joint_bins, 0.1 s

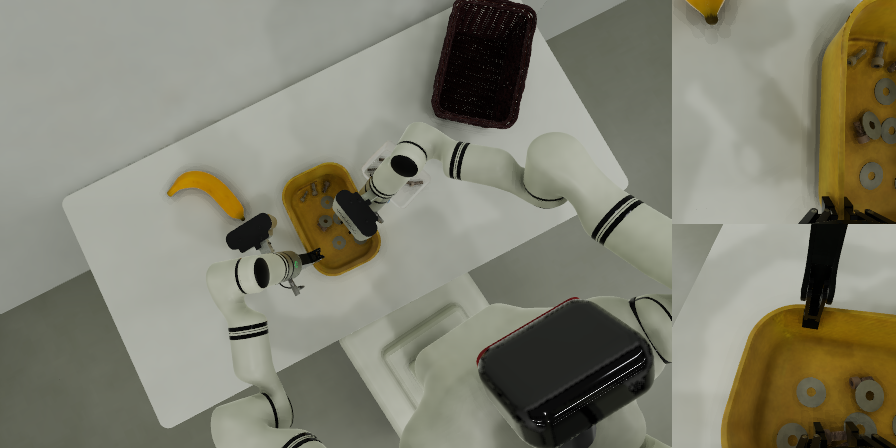R joints 76 116 -140 -27 99 56 -71, 344 44 28, -8 41 -91, 99 10 -4, 24. L joints -36 -104 103 67 -56 -86 -20, 318 158 49, -7 -29 -95, -8 -95 29, 9. Camera 273 122 1007, 9 -5 -99, -53 -85 0

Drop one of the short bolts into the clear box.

127 117 127 111 127 131 138 68 128 128 128 128 128 128 128 21
